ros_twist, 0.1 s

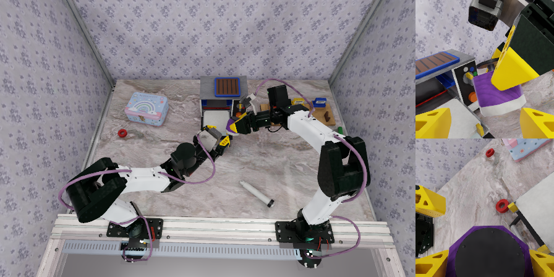R 338 -56 191, 4 91 -40, 77 -29 -57, 52. L 287 0 204, 78 -63 -3, -63 -77 -14, 51. Camera -167 13 906, 53 4 -85, 3 -100 -2

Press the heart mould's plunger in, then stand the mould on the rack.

right_twist: {linear: {x: 0.056, y: 0.053, z: -0.003}, angular: {x: -0.09, y: -0.41, z: 0.13}}
right_gripper: {position: 0.040}
left_twist: {linear: {x: 0.014, y: 0.127, z: 0.024}, angular: {x: 0.12, y: 0.14, z: -0.22}}
left_gripper: {position: 0.046}
